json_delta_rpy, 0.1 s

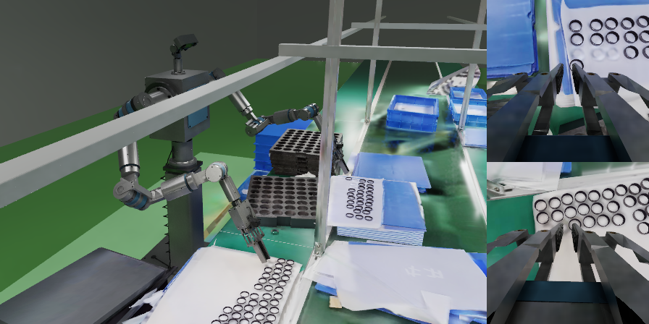R 557 -467 58, 51 -9 -85, -19 -98 0, 16. L 741 352 119, 53 -3 -85, -5 -100 0, 16. Camera 930 -1745 909, -31 89 -34, 94 33 0

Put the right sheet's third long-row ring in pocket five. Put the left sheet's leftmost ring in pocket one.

{"right": {"position": {"x": 4.8, "y": -0.8, "z": -3.3}, "grip": 0.19}, "left": {"position": {"x": 4.3, "y": -1.3, "z": -4.0}, "grip": 0.19}}
